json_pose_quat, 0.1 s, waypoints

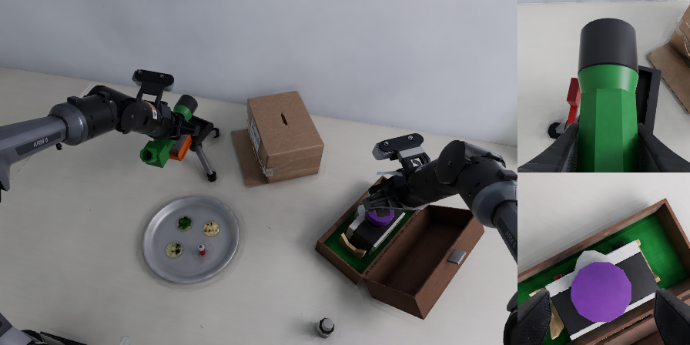R 412 -217 129, 32 20 -93, 53 -85 0, 72. L 473 248 147, 63 -2 -78, -3 -100 0, 36. Camera 1 -67 688, 58 15 -80, 25 -97 0
{"right": {"position": [0.412, -0.217, 0.129], "rotation": [0.054, -0.943, -0.271, -0.184], "gripper": 0.072}, "left": {"position": [0.473, 0.248, 0.147], "rotation": [0.007, 0.943, -0.013, 0.332], "gripper": 0.036}}

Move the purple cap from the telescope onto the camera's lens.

{"right": {"position": [0.411, -0.217, 0.128], "rotation": [0.051, -0.943, -0.273, -0.183]}, "left": {"position": [0.471, 0.244, 0.144], "rotation": [0.009, 0.945, -0.017, 0.327], "gripper": 0.000}}
